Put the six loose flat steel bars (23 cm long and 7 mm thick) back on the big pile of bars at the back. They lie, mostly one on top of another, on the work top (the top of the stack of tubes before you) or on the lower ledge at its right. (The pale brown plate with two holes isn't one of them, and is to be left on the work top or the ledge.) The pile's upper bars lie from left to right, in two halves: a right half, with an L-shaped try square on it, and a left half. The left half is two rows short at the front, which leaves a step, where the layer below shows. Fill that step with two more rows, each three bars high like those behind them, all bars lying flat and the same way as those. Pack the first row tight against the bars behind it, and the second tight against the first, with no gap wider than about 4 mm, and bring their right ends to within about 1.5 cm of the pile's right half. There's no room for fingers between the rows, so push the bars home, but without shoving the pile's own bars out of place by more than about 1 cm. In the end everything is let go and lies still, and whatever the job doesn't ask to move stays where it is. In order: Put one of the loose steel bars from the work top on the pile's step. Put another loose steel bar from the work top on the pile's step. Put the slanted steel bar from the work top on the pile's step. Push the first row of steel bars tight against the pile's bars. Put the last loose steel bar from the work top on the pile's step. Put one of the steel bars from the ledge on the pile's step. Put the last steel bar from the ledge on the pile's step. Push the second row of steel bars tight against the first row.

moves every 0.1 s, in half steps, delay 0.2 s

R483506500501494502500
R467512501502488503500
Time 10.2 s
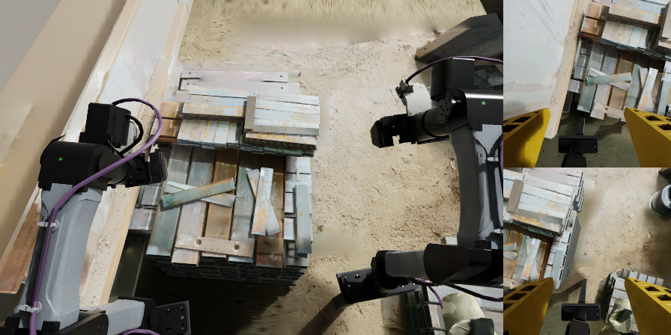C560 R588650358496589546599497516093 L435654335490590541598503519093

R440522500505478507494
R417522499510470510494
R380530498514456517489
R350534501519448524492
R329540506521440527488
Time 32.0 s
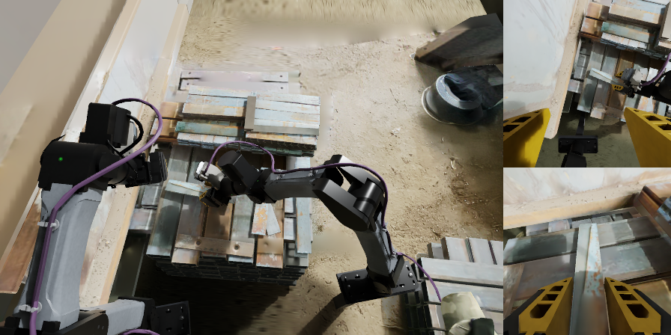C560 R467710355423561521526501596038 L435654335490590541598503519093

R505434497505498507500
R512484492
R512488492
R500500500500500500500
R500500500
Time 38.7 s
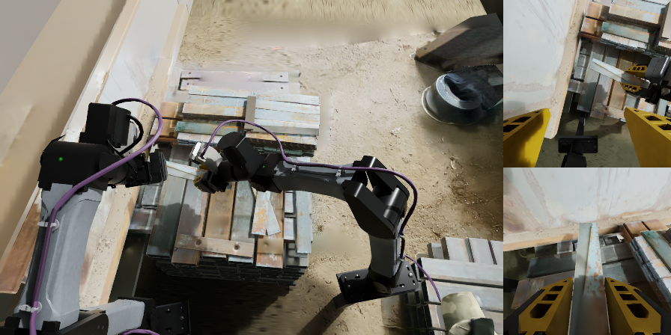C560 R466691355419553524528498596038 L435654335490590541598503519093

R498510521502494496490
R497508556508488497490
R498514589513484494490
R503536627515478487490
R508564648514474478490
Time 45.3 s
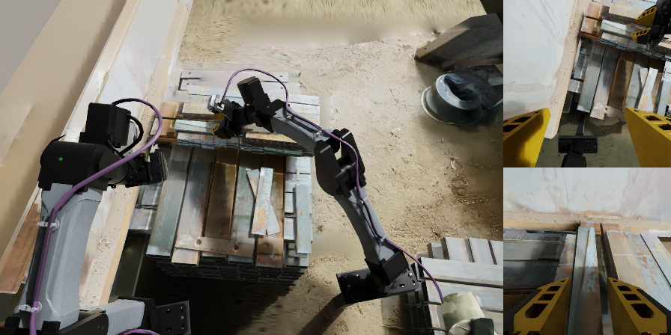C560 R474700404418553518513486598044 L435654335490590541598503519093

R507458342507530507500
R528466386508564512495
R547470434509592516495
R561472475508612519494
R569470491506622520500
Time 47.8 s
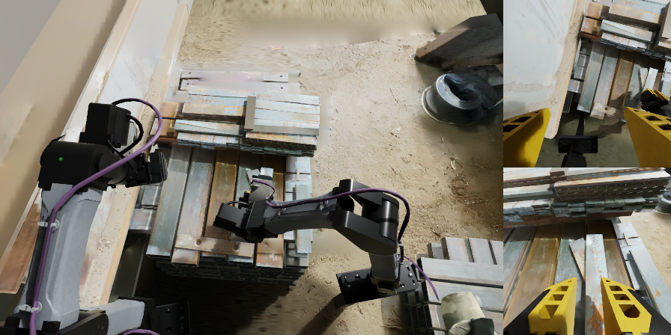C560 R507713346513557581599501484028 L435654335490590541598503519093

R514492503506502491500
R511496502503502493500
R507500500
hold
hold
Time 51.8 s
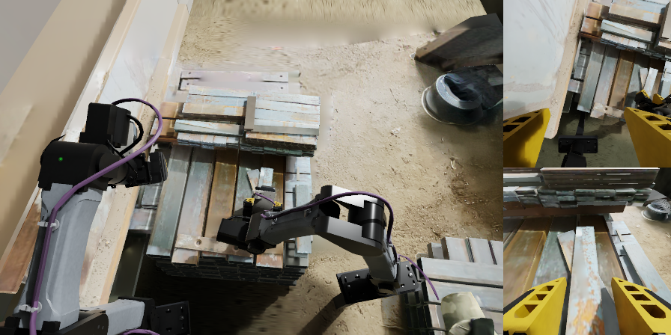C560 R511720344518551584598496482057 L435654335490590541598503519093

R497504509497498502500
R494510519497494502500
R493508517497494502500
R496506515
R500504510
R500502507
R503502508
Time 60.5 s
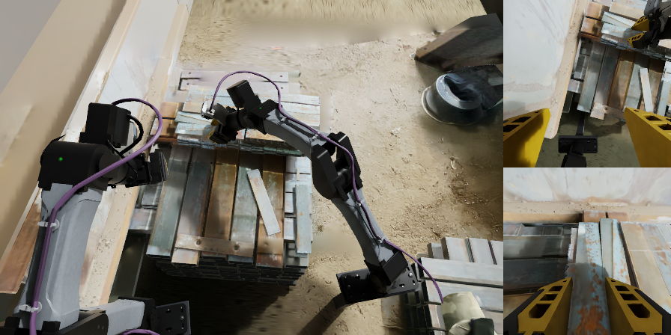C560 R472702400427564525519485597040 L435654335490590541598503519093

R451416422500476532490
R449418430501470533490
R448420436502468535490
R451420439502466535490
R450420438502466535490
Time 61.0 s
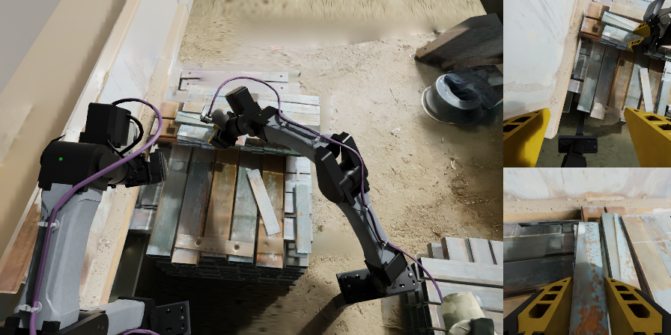C560 R473702397430566528525485596040 L435654335490590541598503519093

R450420438504466534490
R448420439504464534490
R450420445503466532490
R449420450504466534490
R449422455504468534490
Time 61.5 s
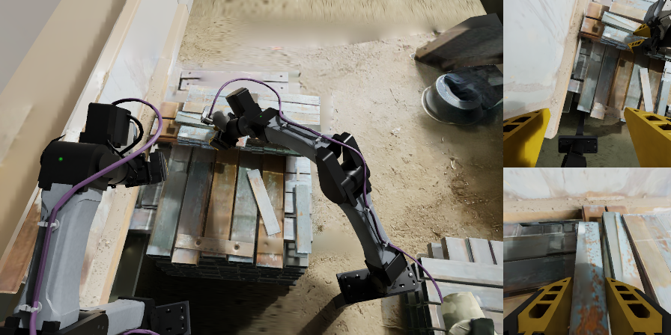C560 R473702396430566528525486596040 L435654335490590541598503519093

R452424458504468534490
R452424465504468534490
R456424472504472534490
R461426478504474534490
R465428485504478531490
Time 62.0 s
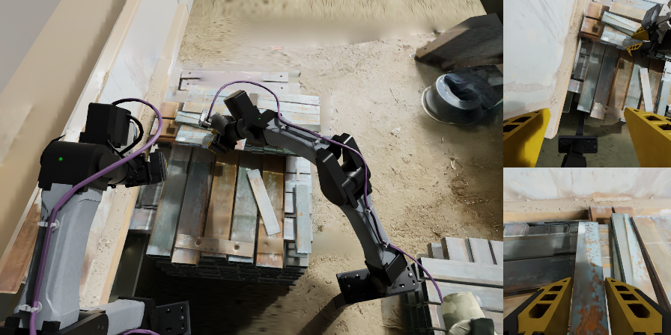C560 R471702392428566524521487597040 L435654335490590541598503519093

R468432488506480530490
R470438492507482527490
R473446497506486523490
R477458502506488520490
R479466505507492517490
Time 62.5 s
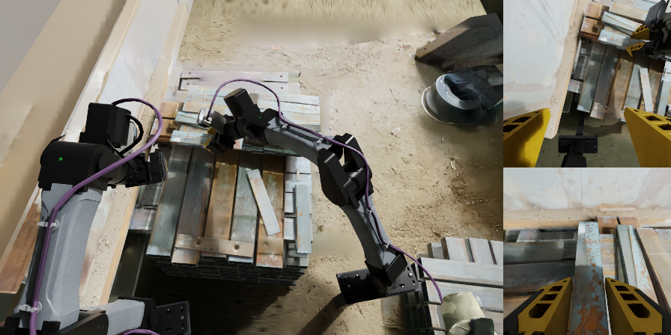C560 R469697390423561519516490598040 L435654335490590541598503519093

R481470508507494514490
R482472513511498512490
R484474516511500512490
R484476516511500509490
R487480516511500509490
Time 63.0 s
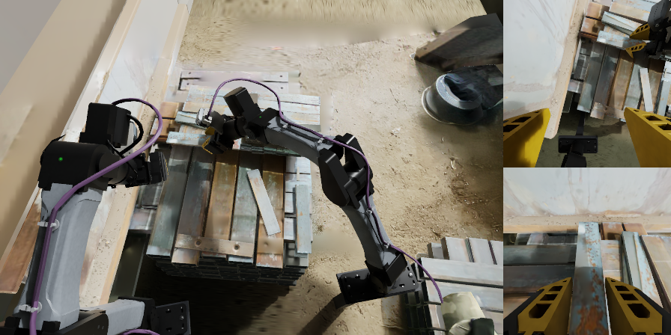C560 R468696388420559515513492599040 L435654335490590541598503519093

R489482515508500509490
R489490512507500507490
R491494511507500507490
R491494511507500507490
R491494511507502507490
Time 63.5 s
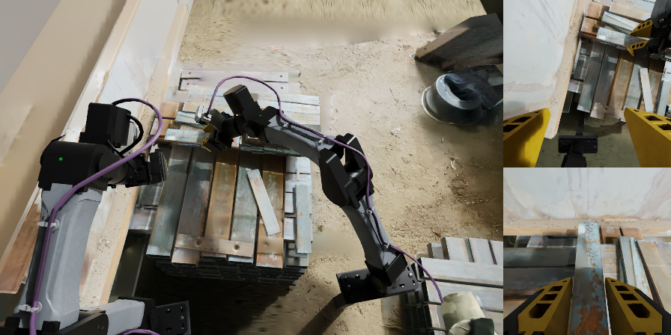C560 R467694389420557516512491599040 L435654335490590541598503519093

R492496523509502506490
R493496532511502505490
R495498557515506504490
R498504582518508502490
R502524598519510499490
R508558604513512494490
R518596592504512488490
R517618578497510485490
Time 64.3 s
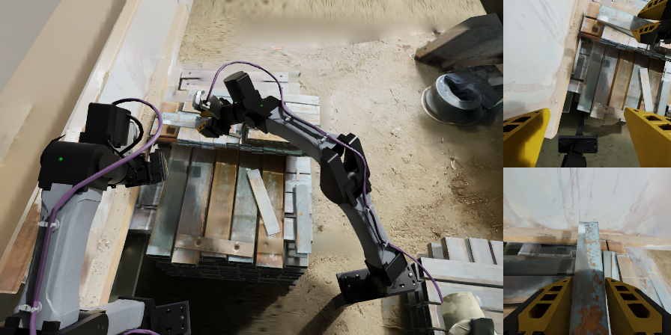C560 R466682399416549523514479597040 L435654335490590541598503519093

R514622556494508485490
R506608540494506487490
R501582526496504491490
R496554522501504494490
R494536519
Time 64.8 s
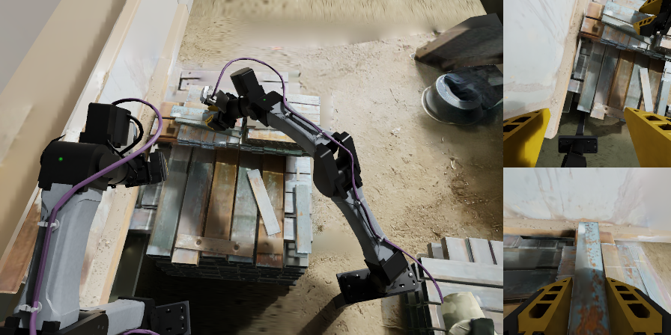C560 R470694408420554524517481597040 L435654335490590541598503519093

R491530518
R492534520
R492534520
R494534519
R494532516
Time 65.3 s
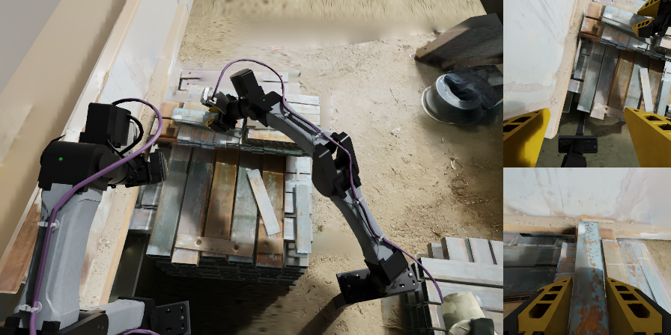C560 R470694409420554524516480597040 L435654335490590541598503519093

R496524515
R496508512
R494490509506500505490
R493478507507498507490
R492474506507498507490
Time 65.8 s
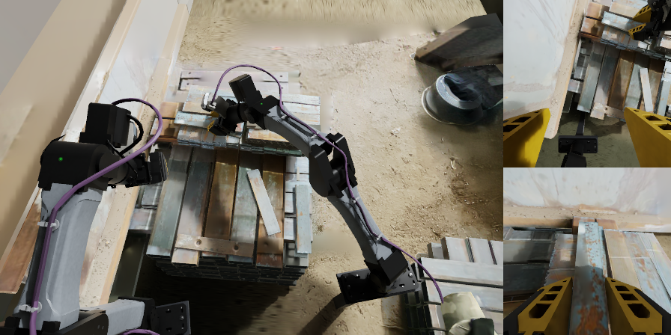C560 R470701410423558525518482597040 L435654335490590541598503519093

R492476506507498507490
R496482508512498506490
R500488510516500506490
R504498512516500506490
R508508512516502506490
R510514510513502505490
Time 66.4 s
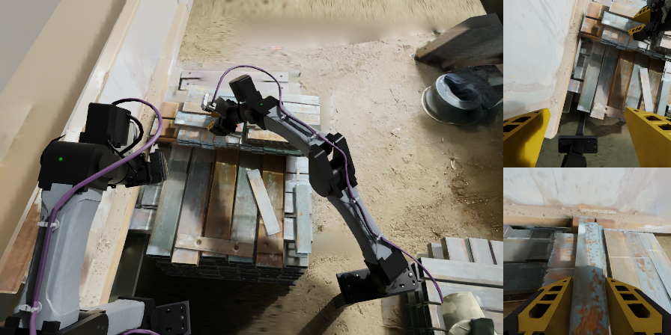C560 R470701410422557526517479596040 L435654335490590541598503519093

R507518507511502502490
R507518507507502500490
R509520506506502498490
R509520506
R509520506
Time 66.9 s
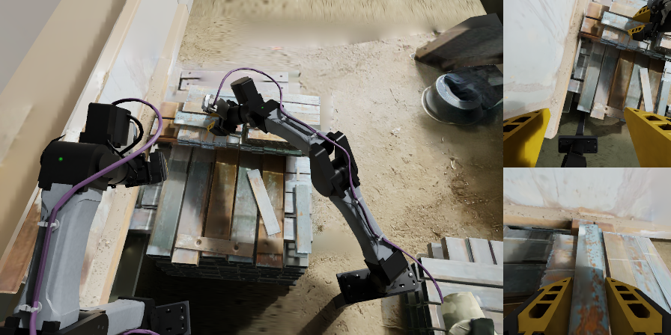C560 R470701410420554527517476596040 L435654335490590541598503519093

R511520505
R511520505
R511520505
R509518506
R509518506
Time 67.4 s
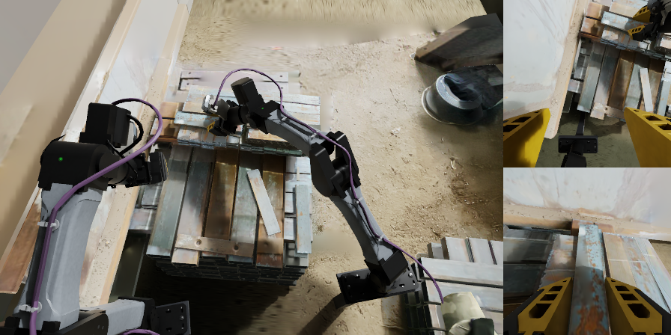C560 R470701410419552528516474595040 L435654335490590541598503519093

R509518506
R509518506
R508518504498504497514
R508518504498504497507
R508518504497504495506
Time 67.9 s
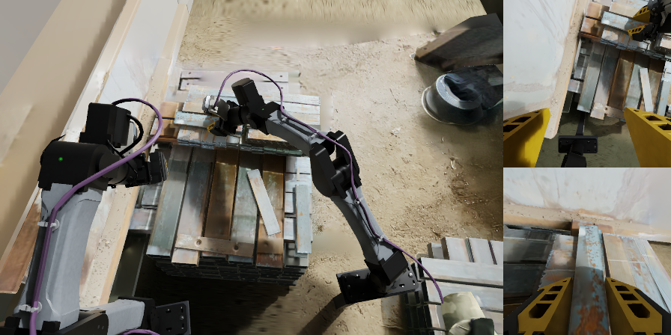C560 R469699411418549530517471594044 L435654335490590541598503519093

R516552491484504487500
R516602481470504477500
R516624477465504473500
R515622475465502473500
R515606473467502474500
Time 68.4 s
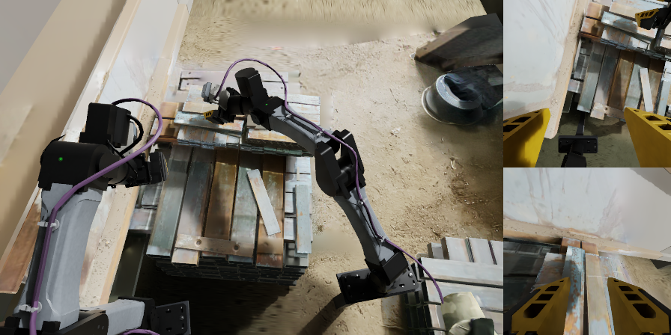C560 R469687414415539536520462590047 L435654335490590541598503519093

R513584469470502477500
R514536471475514478520
R516494474482526478520
R518490477486538476537
R517480476489546476526
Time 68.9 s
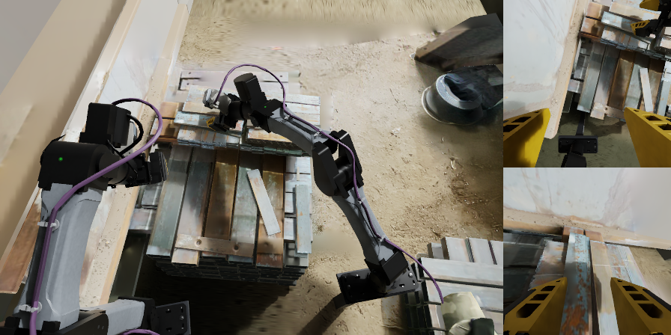C560 R471696414421549537523467592065 L435654335490590541598503519093

R517490479492536481515
R520512484491526487500
R523524487490516490500
R520524491490510492500
R513500491493506497500
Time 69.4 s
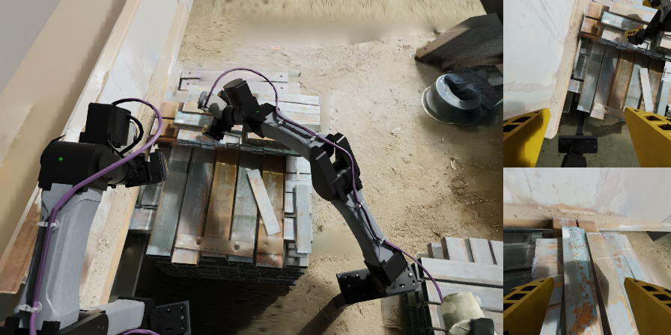C560 R472700412434557549535466587092 L435654335490590541598503519093

R509490492494504499500
R508494487493504497500
R508494487493504497500
R507494485493504497500
R510496486492502498500
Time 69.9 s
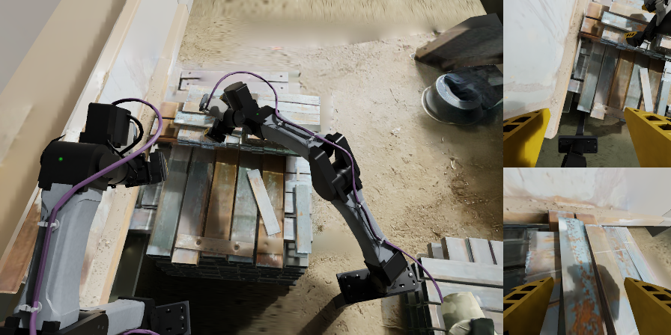C560 R472700413435556551537465586092 L435654335490590541598503519093

R508494487493502497500
R505488487
R505488489
R503488491
R500492493
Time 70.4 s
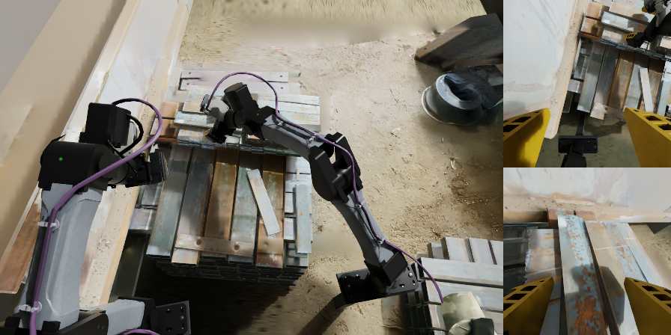C560 R473701412436558550538467587092 L435654335490590541598503519093

R499500496
R498506497
R498508497
R498506497
R497504499
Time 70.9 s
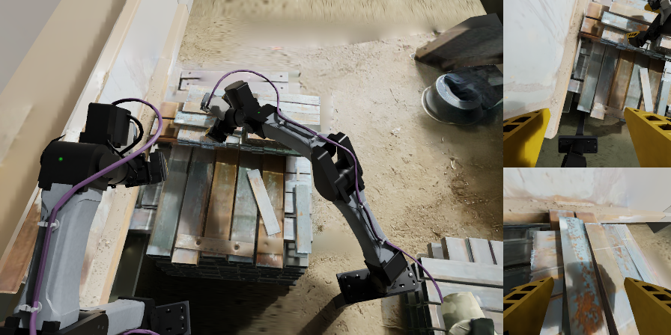C560 R473699411436559550538467587092 L435654335490590541598503519093

R497502499
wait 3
R498506501
R500512500
R500512500
R500514500
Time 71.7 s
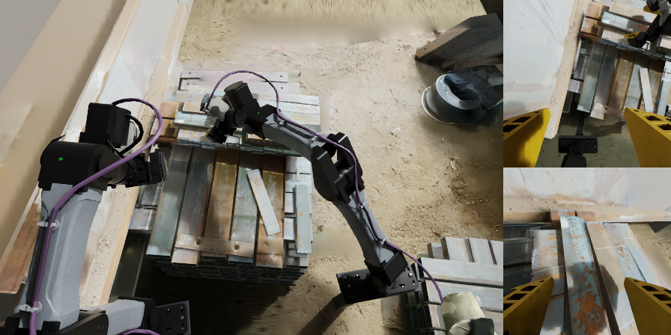C560 R473700411436559549537468587092 L435654335490590541598503519093

R498510501
R498506501
R500500500500500500500
hold
hold
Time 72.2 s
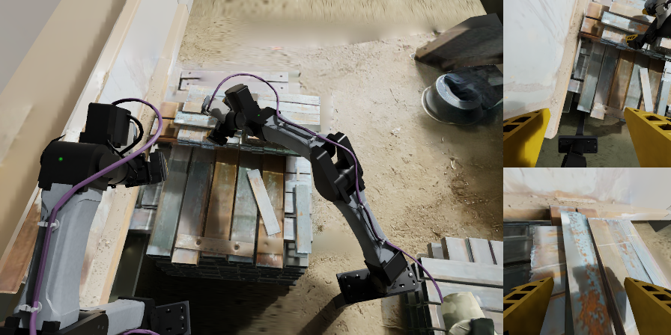C560 R474701410436559549537468587092 L435654335490590541598503519093

hold
R506502505500502500500
R514502513
R523504523500506500500
R534506535500508500500
R537506543500510500500
R544508553500512500500
R542508551500512500500
R533512545500510500500
R528514541502510499500
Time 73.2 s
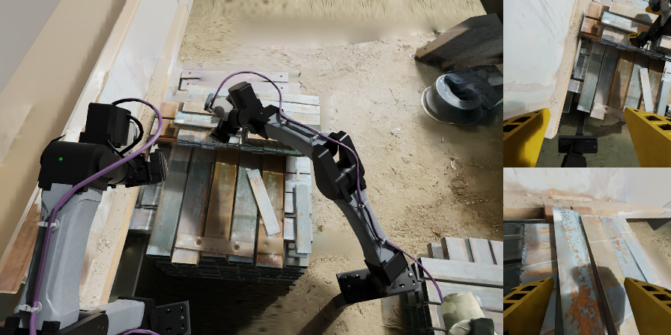C560 R477701413437560550539468586093 L435654335490590541598503519093

R527514539502510499500
R527514539503510501500
R526514541503510501500
R526514541503510501500
R526514541503510501500
R525514539503510501500
R523514537503510501500
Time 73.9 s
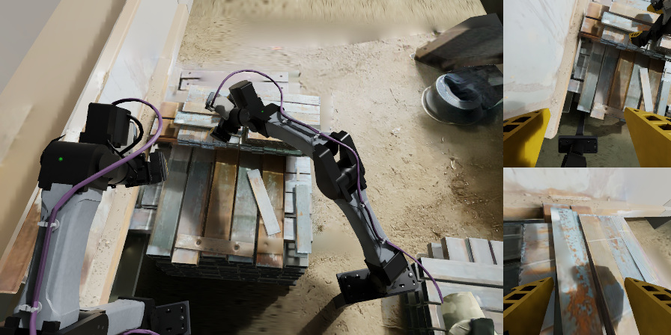C560 R477701413437560550539469587093 L435654335490590541598503519093

R522512536504510499500
R524512535506510498500
R524512535506510498500
R524512535506510498500
R528512541506512498500
R531512544506512498500
R538514554506516498500
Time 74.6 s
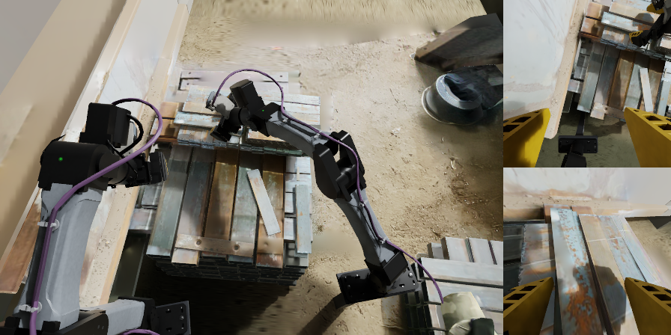C560 R477701414437560549539471587093 L435654335490590541598503519093

R545514561506518498500
R546514563507520495500
R549512564508520494500
R549512561510522493500
R549512561511522495500
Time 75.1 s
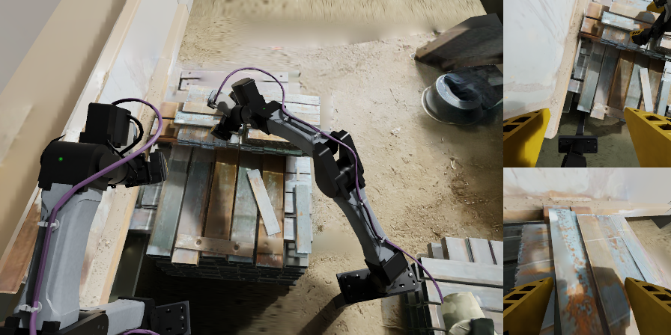C560 R477701415435560547539473588093 L435654335490590541598503519093

R549512561511522495500
R549512561511522495500
R549512561511522495500
R549512561511522495500
R549512561511522495500
R549512561511522495500
R540508550511520495500
R530506540513516494500
R506500513514510495500
R485492486512502496500
R465486478512498496500
R445480470512494496500
R442478477512494496500
R440476488512494499500
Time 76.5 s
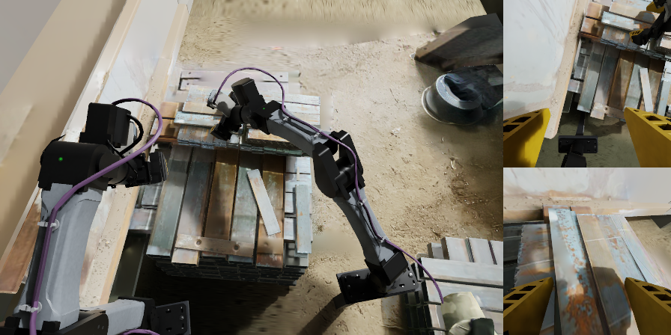C560 R476701415437561548540472587094 L435654335490590541598503519093

R447480486508492502500
R455492477506490501500
R460492477507492503500
R460492477507492503500
R460492477507492503500
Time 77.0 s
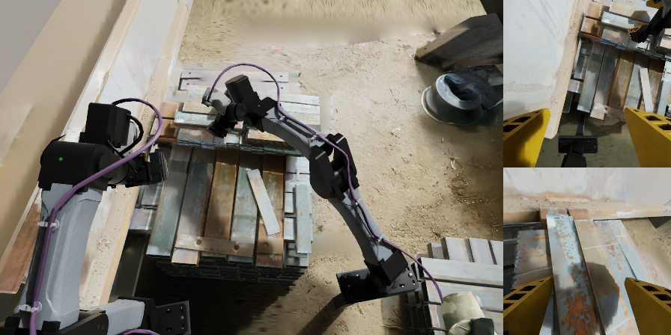C560 R474699416438561549540470587094 L435654335490590541598503519093

R460492477507492503500
R462492477505490504500
R470498477502490503500
R484506480498492501500
R497516485496494498500
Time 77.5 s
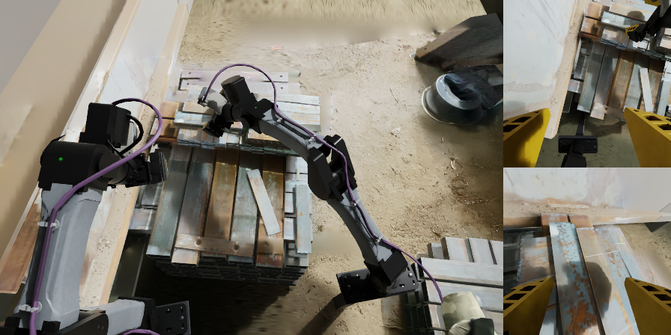C560 R470696415436557552539466585094 L435654335490590541598503519093

R505518489495496496500
R506520491494496495500
R506518491494498495500
R506516491493498497500
R504516492493498497500
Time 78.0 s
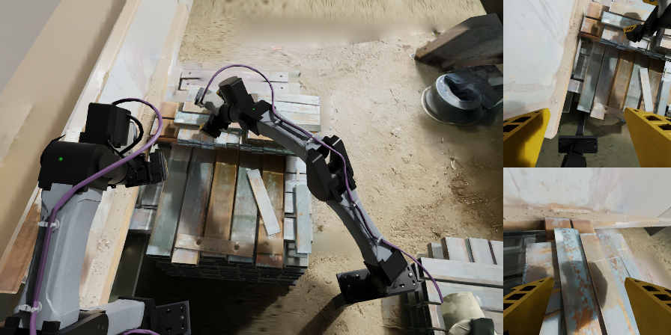C560 R469696415436556552539465585094 L435654335490590541598503519093

R504512492493498497500
R502502496
hold
R501496502
R501494502
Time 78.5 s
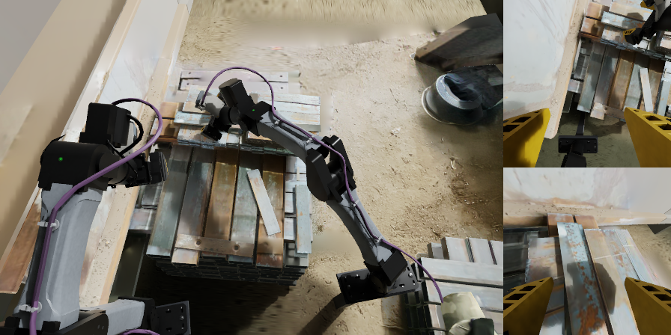C560 R469699413436559549537467587094 L435654335490590541598503519093

R499492503
R498492501
R499492503
R499492503
R499492503
R507492510503502501500
R515492519503504501500
R526494531501506502500
R537496543501510502500
R538500544501512502500
R533510540500510500500
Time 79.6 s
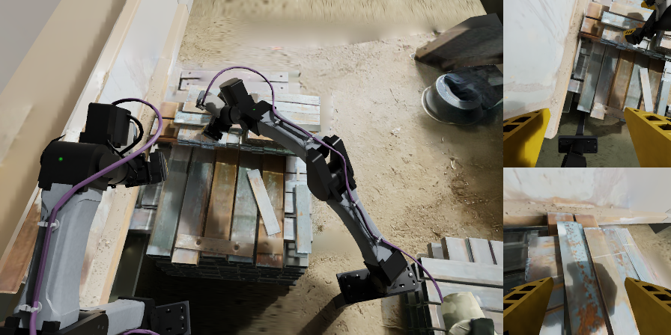C560 R471698415436558550538467586094 L435654335490590541598503519093

R522512528501508497500
R522512528501510497500
R522512528503510498500
R522512528503510498500
R522512528503510498500
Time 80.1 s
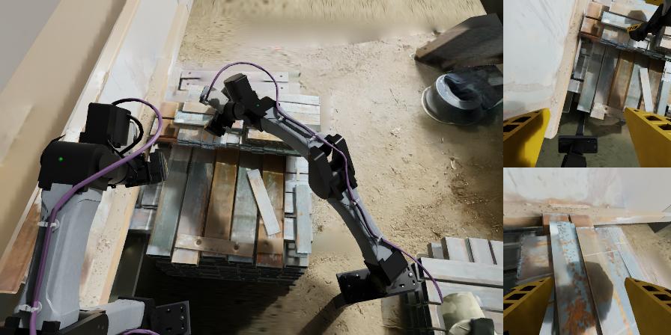C560 R472697416436559549538469587094 L435654335490590541598503519093

R522512528503510498500
R521512527503508498500
R520512525502508499500
R520510525503508498500
R519510524503510498500
R519510524503510498500
R519510524503510498500
R523510530503512498500
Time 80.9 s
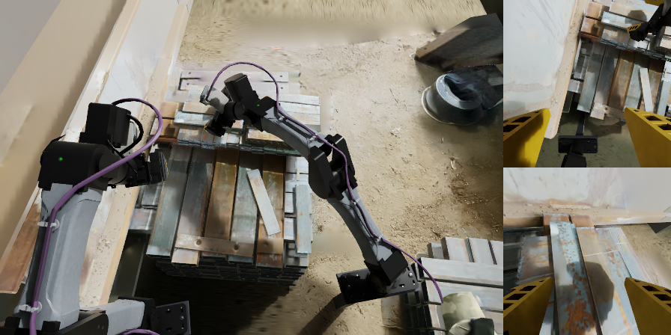C560 R472698416435558549538469587094 L435654335490590541598503519093

R526508538503512498500
R530508543503514498500
R533506548503516498500
R533504545505518497500
R534504542507518495500
R534504542507518495500
R534504542507518495500
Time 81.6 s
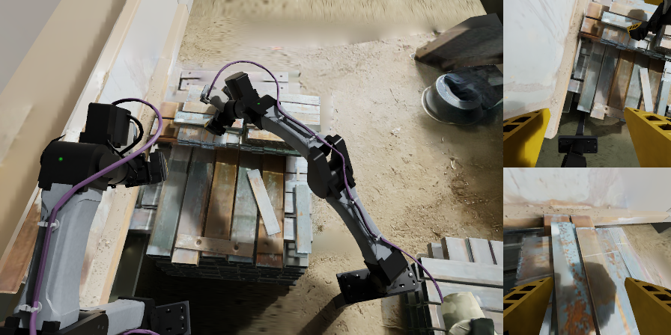C560 R472698417434559547537471588094 L435654335490590541598503519093

R534504542507518495500
R534504542507518495500
R534504542507518495500
R534504542507518495500
R535498547507518495500
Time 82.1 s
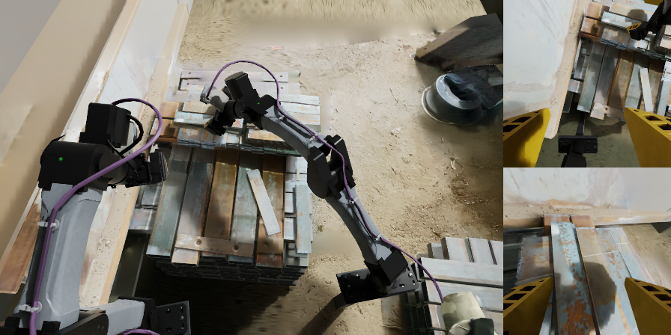C560 R472698417434559547537472588094 L435654335490590541598503519093

R535492551507520495500
R536488553509520496500
R536484553509522496500
R537484550509520496500
R537484547510520498500
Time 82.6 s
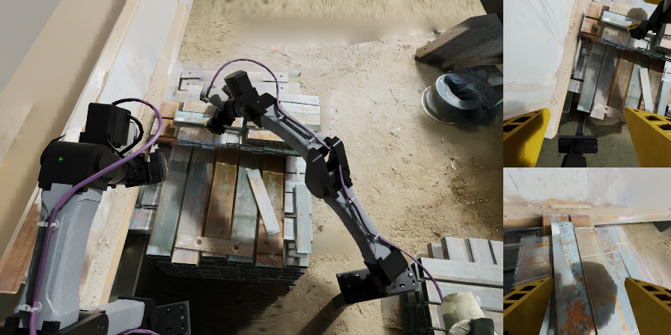C560 R472698418435560546537472589094 L435654335490590541598503519093

R537484547510520498500
R537484547510520498500
R537484547510520498500
R536484545510520498500
R536484545510520498500
R537484547510520498500
R534486535510518498500
R529486524512516499500
R517490493512510499500
R505490465512504496500
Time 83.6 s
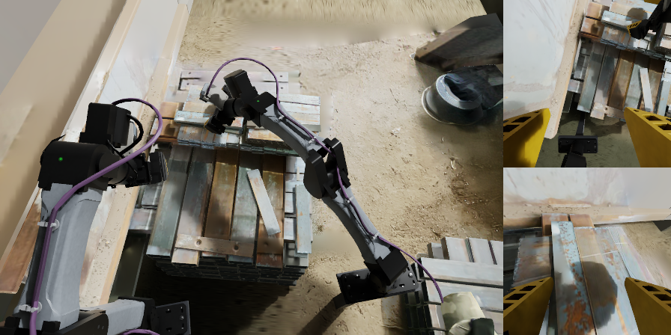C560 R472698418434560546537473589094 L435654335490590541598503519093

R507498454511500495500
R499490445510492498500
R501496448505492497500
R501504453501490494500
R495504455497490492500
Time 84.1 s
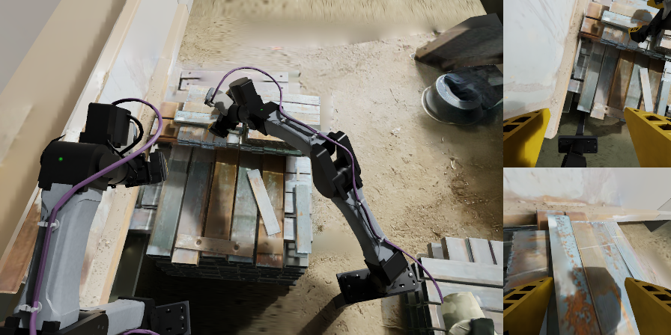C560 R476700417435555553542467585094 L435654335490590541598503519093

R495506455493490490500
R495506455493490490500
R495506455493490490500
R495506455493490490500
R495506455492490488500
R495506457493490490500
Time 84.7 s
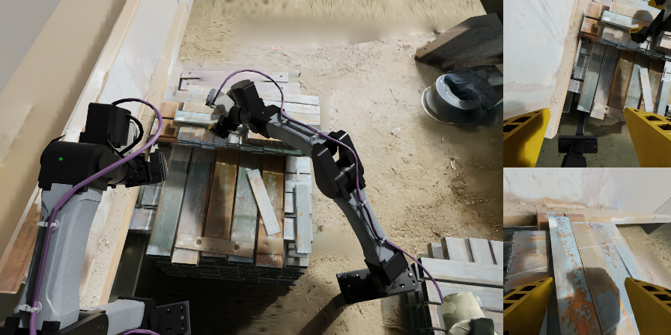C560 R476700417435553554542466584094 L435654335490590541598503519093

R495506465492492491500
R493506469493492493500
R491504477495494496500
R488496486
R490492492
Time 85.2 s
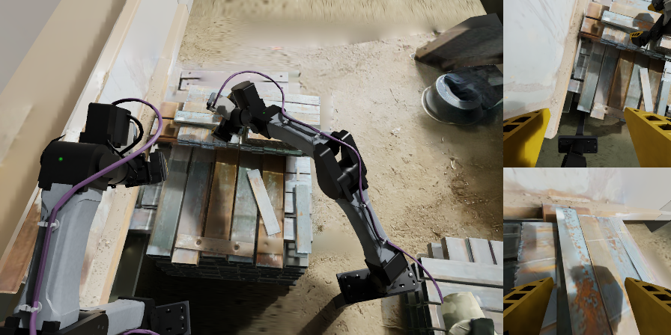C560 R477701413437559551538466586093 L435654335490590541598503519093

R488492494
R488490494
R489490495
R491490497
R492492498
R493492500
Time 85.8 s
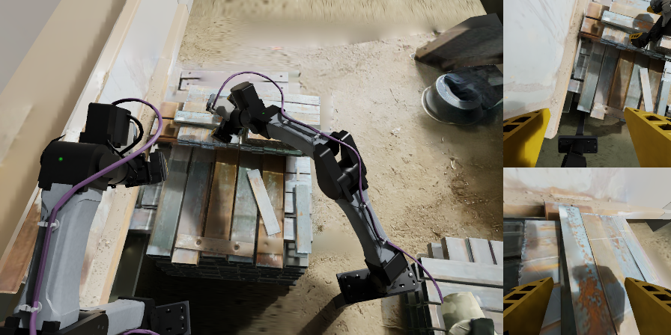C560 R477701413437559550537467586093 L435654335490590541598503519093

R493492500
R494490502
R497492502
R498492504
R499492506
